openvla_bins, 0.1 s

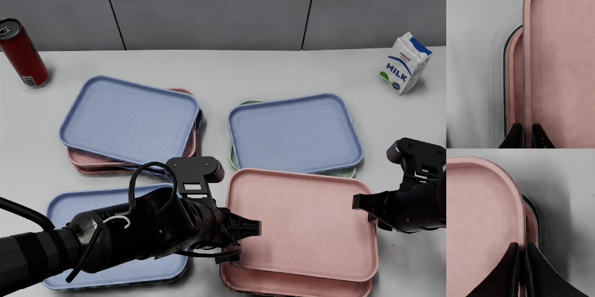R 240 103 670, -19 22 96, 97 22 14, 4. L 0 123 662, 28 20 94, 96 -3 -28, 5. Camera 724, -1 -50 -87

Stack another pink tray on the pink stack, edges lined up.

127 130 127 128 128 128 0 128 130 127 128 128 128 0
